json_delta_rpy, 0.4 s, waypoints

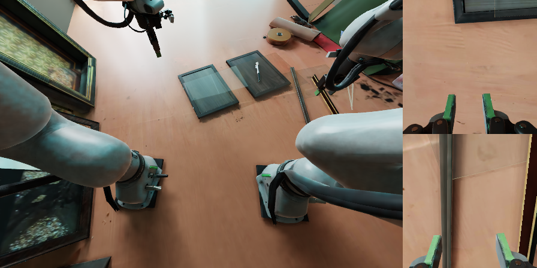R 421 -551 100, -8 0 -100, 9 -100 -1, 64. L 559 286 202, 0 0 -100, -90 -43 0, 34. Camera -61 6 600, 41 6 -91, 7 -100 -3

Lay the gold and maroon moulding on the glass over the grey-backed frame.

{"right": {"position": {"x": -95.9, "y": -120.1, "z": -9.1}, "rotation": {"roll": 0.1, "pitch": -4.7, "yaw": 2.4}, "grip": 0.71}, "left": {"position": {"x": 0.0, "y": 0.1, "z": 0.0}}}
